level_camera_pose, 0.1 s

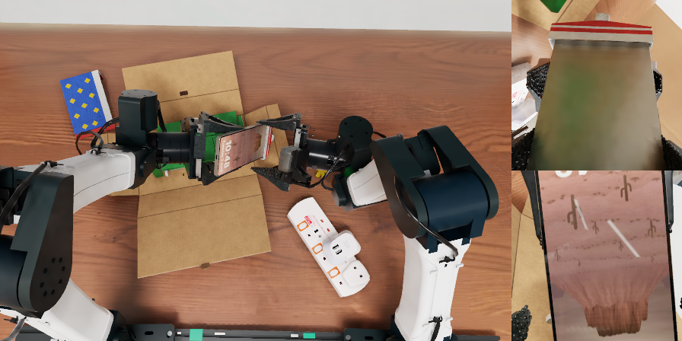R 9 645 324, -97 7 22, 10 -71 69, 99. L -45 613 306, 95 28 15, 11 -73 68, 78. Camera 750, -1 92 39, 100 1 0
R502661331403507522510429569099 L489653326595528515511427568078

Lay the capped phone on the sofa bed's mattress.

R501661332402506521510429570100 L489653326595528515511427568037
